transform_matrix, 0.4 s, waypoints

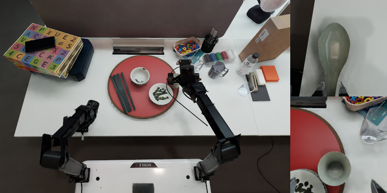R 475 -209 198, 71 -1 -71, -1 -100 1, 83. L 246 347 34, -4 52 -85, 100 10 2, 15. Camera 3 1 1024, 39 -2 -92, -2 -100 1
right matrix: 0.708 -0.007 0.707 0.475 0.000 -1.000 -0.010 -0.209 0.707 0.007 -0.708 0.198; gripper: 0.083
left matrix: -0.092 0.995 -0.037 0.246 0.846 0.097 0.524 0.347 0.525 0.017 -0.851 0.034; gripper: 0.015

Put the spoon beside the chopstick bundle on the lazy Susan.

right matrix: 0.707 -0.007 0.707 0.475 0.000 -1.000 -0.010 -0.209 0.707 0.007 -0.707 0.198; gripper: 0.084
left matrix: -0.088 0.995 -0.042 0.244 0.846 0.097 0.525 0.348 0.526 0.011 -0.850 0.039; gripper: 0.000
